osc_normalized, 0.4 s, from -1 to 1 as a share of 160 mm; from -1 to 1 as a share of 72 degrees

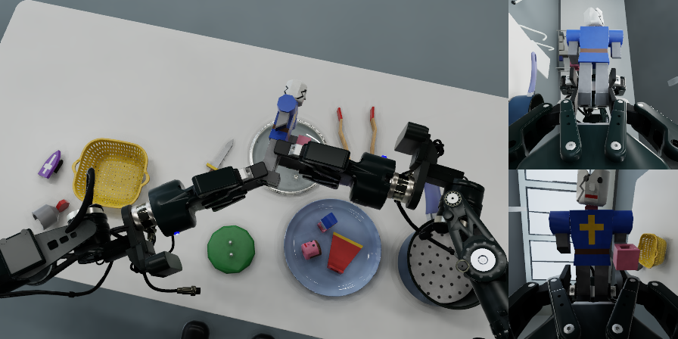R 432 -24 307, 14 99 -7, 5 -8 -100, 62. L 394 -1 304, 52 -85 9, -5 8 100, 43. Camera 205 -28 992, 27 5 -96, 19 -98 0

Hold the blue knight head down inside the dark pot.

[0.002, 0.003, 0.004, -0.003, 0.000, 0.005, 0.99, 0.000, 0.000, 0.000, 0.000, 0.000, 0.000, 1.00]
